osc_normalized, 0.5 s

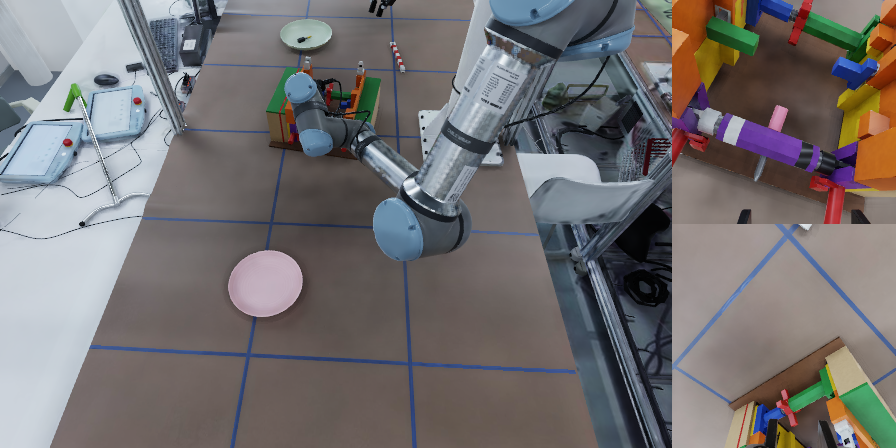R 300 -298 296, 28 28 -92, -67 74 2, 34. L 449 129 123, -17 -43 -88, -96 -14 25, 76. Camera 377 1112 1026, 3 -58 -82, -100 -4 0

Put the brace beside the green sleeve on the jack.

[-0.053, -0.133, -0.026, 0.196, 0.176, -0.517, 0.23, 0.000, 0.000, 0.000, 0.000, 0.000, 0.000, -0.73]
